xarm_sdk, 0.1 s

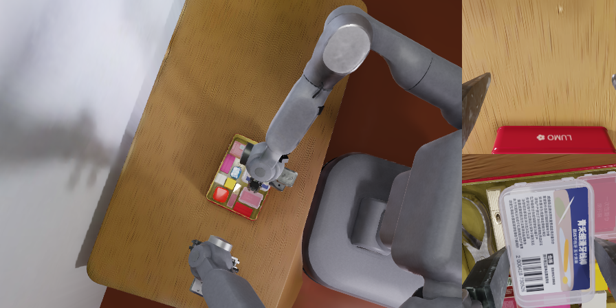R 412 6 98, 0 0 -100, 10 100 0, 61. L 465 267 119, 0 0 -100, 99 -11 0, 87. Camera 445 180 1448, 5 -16 -99, -95 -31 0
right.set_servo_cartesian([411.7, 6.3, 97.8, 179.8, -0.1, 174.4])
right.set_gripper_position(588)
left.set_servo_cartesian([465.1, 266.6, 118.7, 179.9, 0.1, 83.6])
left.set_gripper_position(843)

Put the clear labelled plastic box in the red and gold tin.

right.set_servo_cartesian([413.8, 4.5, 93.2, 179.7, -0.1, 174.3])
right.set_gripper_position(486)
left.set_servo_cartesian([465.0, 266.3, 118.7, 179.8, 0.1, 83.7])
left.set_gripper_position(850)
